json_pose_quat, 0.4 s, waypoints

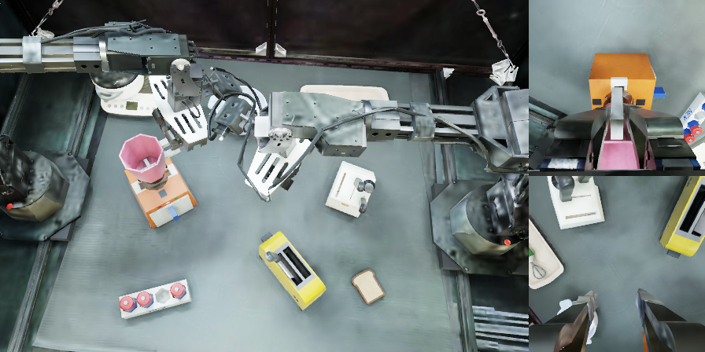R 3 -58 230, 15 -10 -98, -86 48 -18, 36. L 67 163 182, -12 17 -98, -81 -58 0, 12. Camera -305 -25 877, 41 1 -91, 7 -100 2
{"right": {"position": [0.003, -0.058, 0.230], "rotation": [0.042, -0.502, 0.860, -0.081], "gripper": 0.036}, "left": {"position": [0.067, 0.163, 0.182], "rotation": [0.047, -0.885, 0.453, 0.092], "gripper": 0.012}}

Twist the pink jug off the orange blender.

{"right": {"position": [-0.055, -0.043, 0.239], "rotation": [0.064, -0.463, 0.879, -0.096]}, "left": {"position": [0.084, 0.166, 0.206], "rotation": [0.048, -0.854, 0.513, 0.073], "gripper": 0.000}}
